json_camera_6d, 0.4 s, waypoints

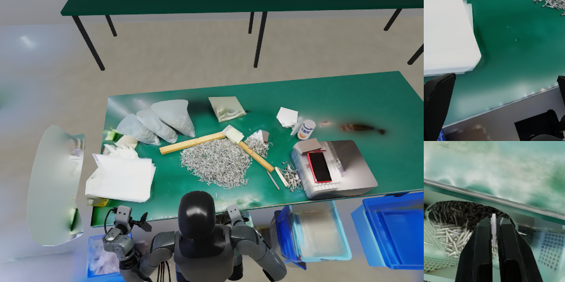R 95 366 1123, -23 -11 97, 93 -31 19, 3. L -321 304 978, 25 -35 90, 96 18 -19, 82. Camera 1167, -2 -53 -85
{"right": {"position": [0.095, 0.366, 1.123], "rotation": [-0.281, -0.944, -0.173, 0.932, -0.311, 0.186], "gripper": 0.003}, "left": {"position": [-0.321, 0.304, 0.978], "rotation": [0.097, -0.917, -0.387, 0.964, 0.183, -0.192], "gripper": 0.082}}

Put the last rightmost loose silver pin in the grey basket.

{"right": {"position": [0.094, 0.381, 1.113], "rotation": [-0.267, -0.937, -0.224, 0.936, -0.308, 0.172], "gripper": 0.000}, "left": {"position": [-0.321, 0.304, 0.978], "rotation": [0.098, -0.917, -0.387, 0.964, 0.183, -0.191], "gripper": 0.082}}
